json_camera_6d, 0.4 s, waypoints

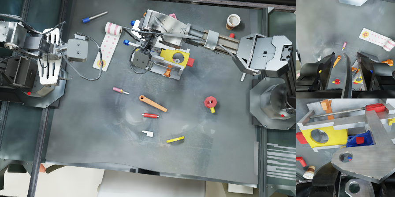R 42 -201 817, 16 3 99, -89 -43 16, 27. L -237 -89 690, 21 19 96, -3 -98 20, 42. Camera 919, 1 -19 -98
{"right": {"position": [0.042, -0.201, 0.817], "rotation": [-0.431, 0.902, 0.043, -0.888, -0.432, 0.158], "gripper": 0.027}, "left": {"position": [-0.237, -0.089, 0.690], "rotation": [-0.976, 0.076, 0.203, -0.033, -0.978, 0.205], "gripper": 0.042}}

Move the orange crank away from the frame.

{"right": {"position": [0.038, -0.205, 0.801], "rotation": [-0.428, 0.902, 0.050, -0.889, -0.431, 0.154], "gripper": 0.028}, "left": {"position": [-0.217, -0.140, 0.690], "rotation": [-0.948, 0.281, 0.151, -0.244, -0.943, 0.227], "gripper": 0.047}}
